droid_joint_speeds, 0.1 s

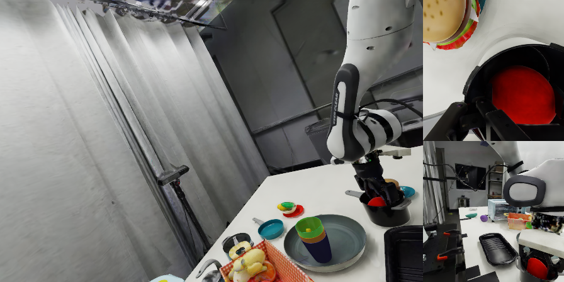R joints -17 30 -15 -125 19 154 -86, 460 -304 50, 0 1 -100, -63 77 0, 65. Camera 345 449 519, 66 -75 -7, -70 -58 -43

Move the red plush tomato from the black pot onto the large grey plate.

[0.05, -0.21, -0.08, -0.13, -0.08, -0.08, 0.04, 0.72]
